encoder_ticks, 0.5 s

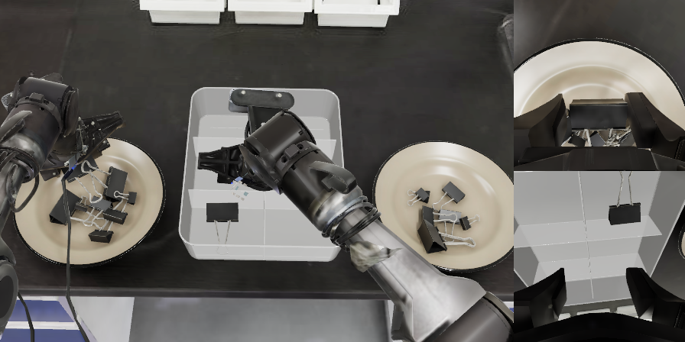R joints 40 131 -126 -11 67 44, 451 19 141, 45 10 -89, 1 99 11, 57. L joints -5 124 -104 9 58 -41, 501 298 86, 29 12 -95, 53 -84 6, 48. Camera 3 18 853, 53 1 -84, 2 -100 1
2501,3542,610,1924,2812,2552,57,1992,3463,866,2152,2713,1582,48

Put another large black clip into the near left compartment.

2265,3340,963,2040,2748,2338,57,1992,3421,789,2145,2806,1606,37
